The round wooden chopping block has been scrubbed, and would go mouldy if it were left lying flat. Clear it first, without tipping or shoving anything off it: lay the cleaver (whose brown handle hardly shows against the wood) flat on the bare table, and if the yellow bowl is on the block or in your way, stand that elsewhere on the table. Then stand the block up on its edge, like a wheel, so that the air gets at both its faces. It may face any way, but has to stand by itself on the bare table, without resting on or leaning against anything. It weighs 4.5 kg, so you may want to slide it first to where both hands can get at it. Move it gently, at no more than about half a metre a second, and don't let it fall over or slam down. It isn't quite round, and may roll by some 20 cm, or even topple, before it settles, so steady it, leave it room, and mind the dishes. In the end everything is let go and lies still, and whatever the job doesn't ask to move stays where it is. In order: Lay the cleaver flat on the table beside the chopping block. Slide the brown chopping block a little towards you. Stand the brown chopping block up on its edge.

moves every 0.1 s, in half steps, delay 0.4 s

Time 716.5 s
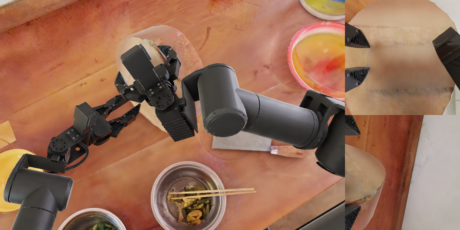C570 R483658348464550579584480551109e585634285 L477689333565537566570505429041e438632212

R505522494 L508488515
R504522493 L512498513
R504522491 L515500510
R504522491 L513500511
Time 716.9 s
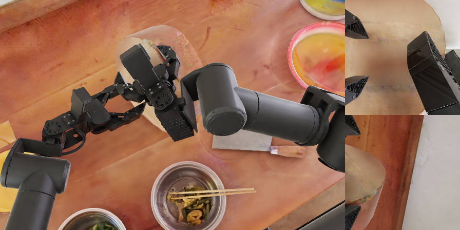C570 R482658348464550579584480551109e586633286 L481683335574535557561500421068e439631218

R504522493 L513498511
R502522492e509492509 L513498511
R503522490e508492511 L511498510
R504522491 L508500506
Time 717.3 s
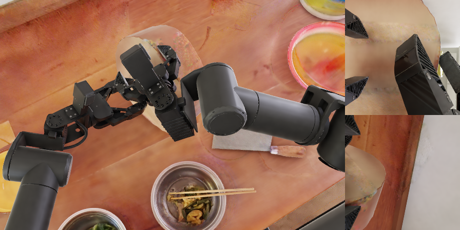C570 R483658348464550579584480551109e586633287 L483683337575535557561499421068e440631220

R504522493 L504500502
R504522493
R504522493
R504522491
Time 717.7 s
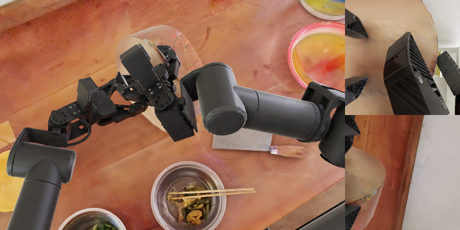C570 R483658348464550579584480551109e586632288 L485682339575535557561499421068e441631221

R504522491
R504522491
R503522490
R503522490
R497520487 L501494503501502498500
R493518483496496500500 L500486504
R489518481494496499500 L499488506
R487518480494498499500 L500492504
R487520480494498499500
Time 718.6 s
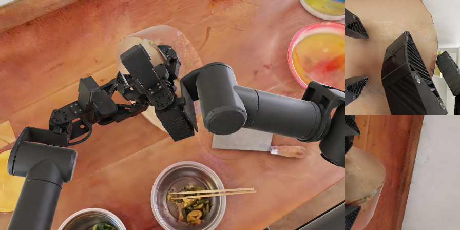C570 R482658348464550579584480551109e586632288 L486682339575535556560499420068e441631222

R487520480494498499500
R487520480494500499500
R486520479494500499500 L500498500
R489520481e496496503
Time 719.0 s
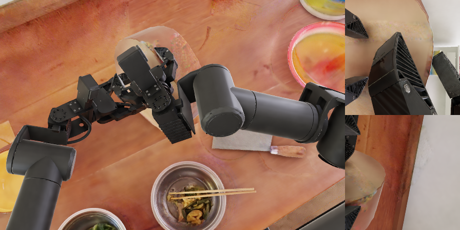C570 R480657346463550578584482552109e584632287 L486681339575535556560499420068e441631222

R491522482496498500500e500496504 L500498496
R491522482 L498500495
R493522483495498497500 L500498496
R495522484495498497500 L500498496503500499500
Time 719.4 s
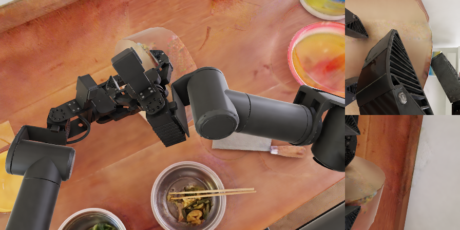C570 R477657344463551578585484551109e582632287 L485681339575535556560499420070e440631222

R493522483494498499500 L500500496
R496522487
R501522489 L504498500
R503522490 L504496500
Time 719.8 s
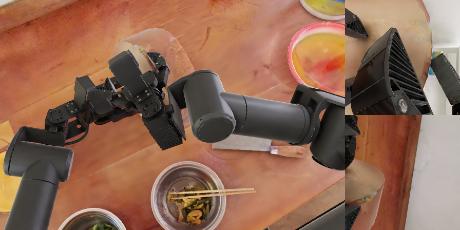C570 R476657343462551578585485551109e581632287 L484682338575535556561498420070e440631221

R503522490 L504496500
R503522490 L506496501
R503522490 L506496501
R503522490 L504496500
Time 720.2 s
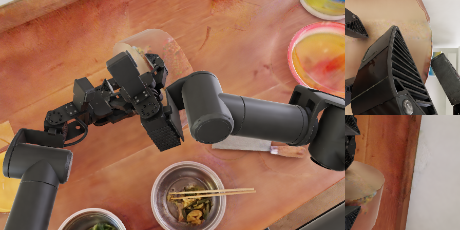C570 R475657342462551577585486551109e580632287 L483682338575535557561499421070e440631221

R503522490 L504496500
R501522489 L503498499504502500500
R500522491 L501498498506502501500
R496522487 L498500495
R494524486494500499500 L496502494
R487522482 L493504492
R486522479496500500500 L492506489
R484520479e490496502 L490506488
R484520479496500500500e489494504 L490506488
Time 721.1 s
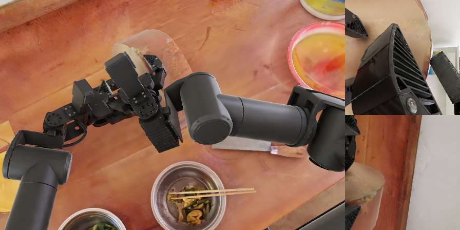C570 R473657341461551577585488551109e579632287 L482682337575534557560501420070e440631220

R486518484 L491506491
R488516487496500500500 L495504493
R495514493 L495502493
R501512498 L495502493
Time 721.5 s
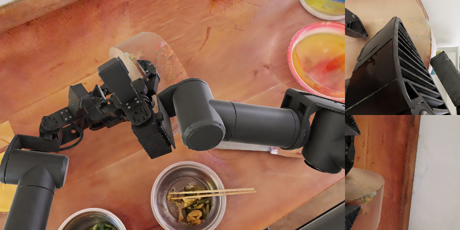C570 R469658337460551576585490551109e577632286 L479684335575535557560501420070e439631219

R504508500 L494502495
R504502502500500500500e507490513 L496498496
R502500501e506488514 L494498495
R501498503 L490500493
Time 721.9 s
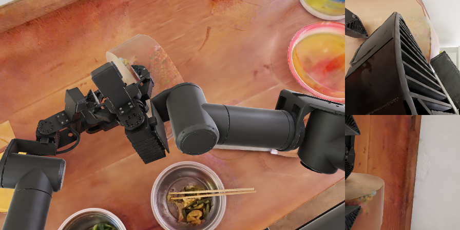C570 R466659335460553575585492552109e575631286 L477685334575535557560500420070e439631219

R501492503501500503500 L487504491
R500486504 L482506491
R500486504498500504500 L484504492
R500484504496500504500 L484502492499498502500
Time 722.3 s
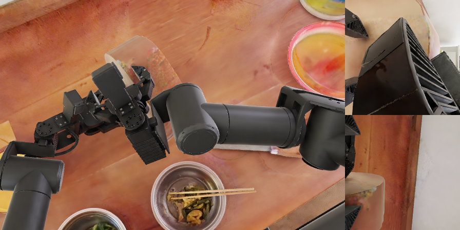C570 R467659335459553575585492552108e575630287 L477685333575534556560501420070e439631218

R502488505 L484500492
R502492505e506488514 L484498492
R502496505e505486516 L487500494
R504496506 L488498492
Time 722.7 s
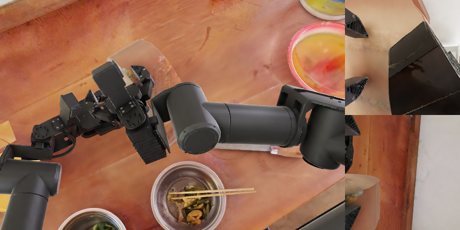C570 R466657335458553573585495552108e576630288 L474686331575534556560501420070e438631217

R502498505 L488496492
R503498504 L488498492
L493502496
L496502498
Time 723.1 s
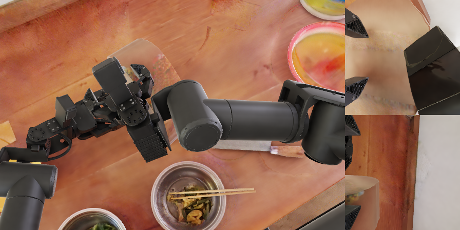C570 R466656335458553573585496552108e576629289 L473685330575534557560501420070e437630216

L496502498
hold
hold
hold
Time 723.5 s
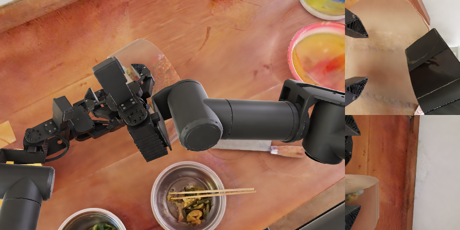C570 R467656336458553574585495552108e577628290 L471685329575535557560501420070e436630214

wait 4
R518482513496500507500 L485490490500492500508
R536464527490500515500 L470480479500486500508
R536464531491502513500 L473484478500490500506
R538468530491502513500 L476484477500490500510
R543466530487500516500 L470478474498486499508
R541472534490502511500 L474484476498490499506
R543476535493500510500 L481486479500492500510
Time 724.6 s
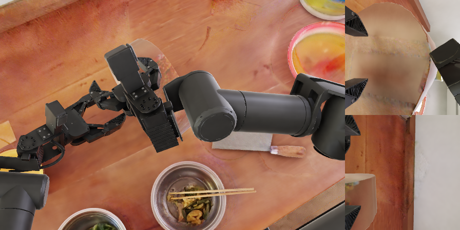C570 R472650340453553570585505552108e585627292 L466682326570534563566501425077e432628207

R547480535492498512500 L479484480500488500509
R561480548493502510500 L473484478498488499507
R558484545494502508500 L476484477498490499510
R560486546494502508500 L475484479497488501508
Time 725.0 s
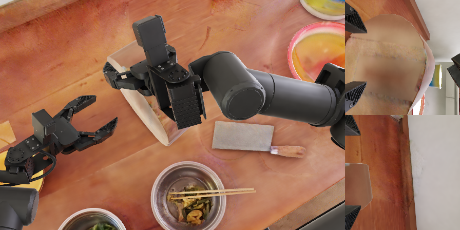C570 R478645344448554566584516553108e593626294 L461678322566534567572501430085e429625199

R558490545494502508500e549496491 L477484479499488502506
R540494531497502505500e531500491 L486490484500494500500
R533498523497502505500 L489494486498496499509
R530498521496500504500 L489490490500494500508
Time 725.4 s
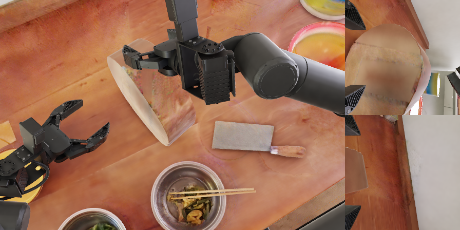C570 R490642353445554563582524551108e604623295 L455674318559534573578501437097e426621193

R532496525 L489488490500494500507e498494481
R526498520498500504500 L494492490
R520500514 L493496492500498500500
R518500513497502501500 L494498495500498500500
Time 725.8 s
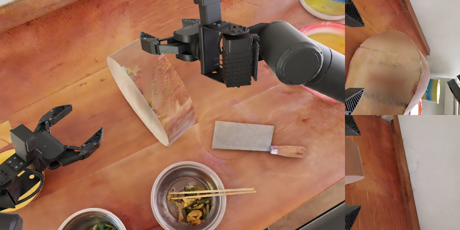C570 R498640359443553562582529550108e612622294 L451672315555535576581501442105e424618188

R513500511 L496496496
R513500511499500502500 L497494496500496500500
R514498512 L495492497
R516500513497500501500 L498494495
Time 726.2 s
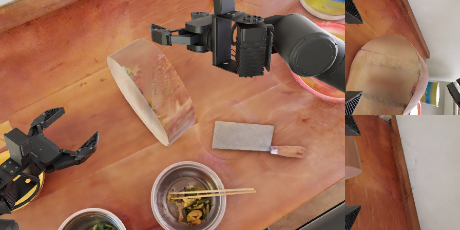C570 R501640361442553562581531549108e615620293 L450672314553535577582500443108e423616185

R510500507 L497498496
R504500504
Re496508496
hold
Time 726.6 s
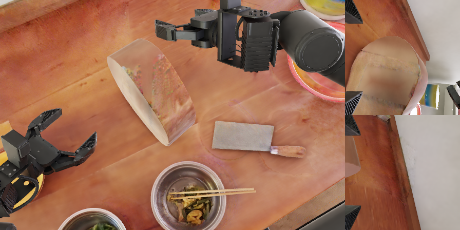C570 R504640363441553561581532549108e617619293 L449671313552535578583500445108e423615184

hold
hold
hold
hold
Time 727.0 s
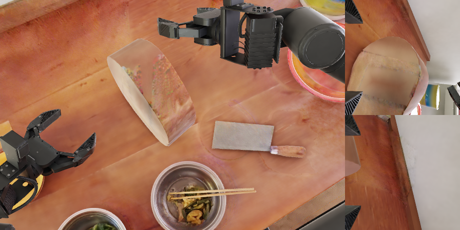C570 R504639364441553561581533549108e617619293 L449671313552536578583500445108e423615184

hold
hold
hold
hold
